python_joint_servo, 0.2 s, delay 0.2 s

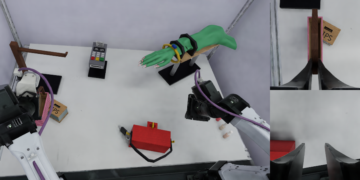R joints 29 70 64 -60 22 35, 242 -217 166, 53 -12 -84, -17 -98 3, 37. L joints 32 56 53 -37 28 23, 265 396 206, 82 -4 -57, -7 -100 -3, 10. Camera -118 200 859, 56 -21 -80, -11 -98 18
right.servo_j([0.514, 1.218, 1.116, -1.041, 0.380, 0.602])
right.gripper.move(0.037)
left.servo_j([0.559, 0.976, 0.921, -0.644, 0.496, 0.397])
left.gripper.move(0.010)

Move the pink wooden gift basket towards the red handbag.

right.servo_j([0.228, 1.052, 0.967, -0.856, 0.201, 0.271])
right.gripper.move(0.036)
left.servo_j([0.497, 0.982, 0.985, -0.727, 0.630, 0.522])
left.gripper.move(0.000)
